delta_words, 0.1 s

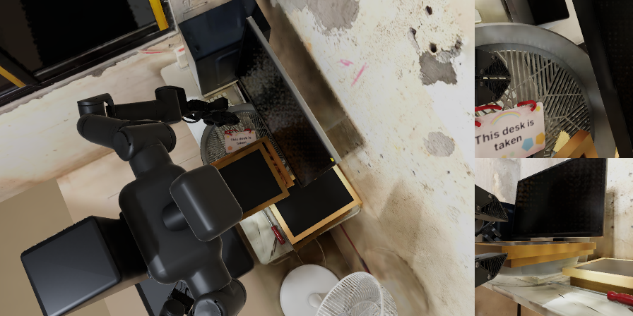R -82 1348 1, 47 -1 89, 0 100 1, 43. L -6 1424 481, 71 70 3, 4 0 -100, 4. Camera 1475, 0 98 22, 100 0 0

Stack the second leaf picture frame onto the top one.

R right 6 up 15 away 13 tipaway 0 open 1 L right 0 tipaway 0 close 1
